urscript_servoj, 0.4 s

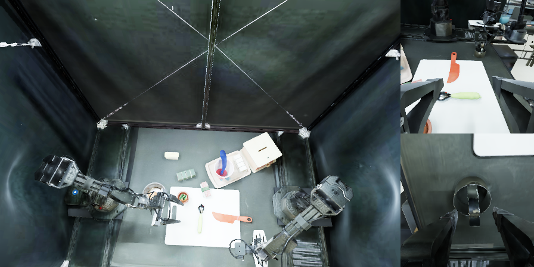R joints 44 -3 36 -1 55 46, -204 -258 71, 0 0 -100, 100 1 0, 43. L joints -13 -19 61 -10 -26 2, -71 93 180, -17 -94 -29, -98 14 12, 64. Camera -189 37 1257, 42 -2 -91, 3 -100 3
servoj([0.7603, -0.0438, 0.6360, -0.0257, 0.9680, 0.7962]) # right
rq_move(83) # right
servoj([-0.2233, -0.3341, 1.0688, -0.1718, -0.4623, 0.0272]) # left
rq_move(0) # left

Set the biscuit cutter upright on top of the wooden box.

servoj([0.7635, -0.0429, 0.6395, -0.0309, 0.9630, 0.8019]) # right
rq_move(104) # right
